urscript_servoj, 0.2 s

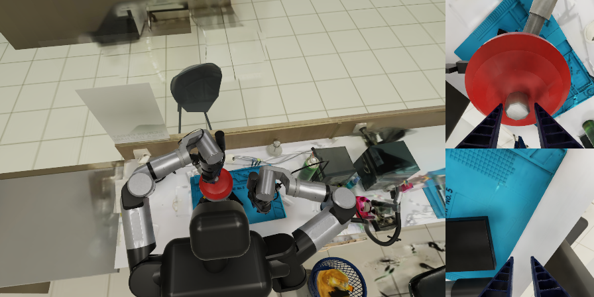R joints -60 -76 45 -135 -90 90 43, 249 -200 171, 0 0 -100, -87 -50 0, 23. L joints -118 36 -83 -75 115 86 -31, 379 -28 274, 1 -2 -100, 81 -59 1, 42. Camera -83 -35 1323, 50 -3 -86, -11 -99 -2
servoj([-1.0492, -1.3321, 0.7919, -2.3526, -1.5657, 1.5704, 0.7484]) # right
rq_move(199) # right
servoj([-2.0546, 0.6217, -1.4502, -1.3096, 2.0058, 1.4958, -0.5414]) # left
rq_move(152) # left

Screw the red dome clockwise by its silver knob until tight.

servoj([-2.0857, 0.6487, -1.4981, -1.3552, 2.0360, 1.4426, -0.9924]) # left
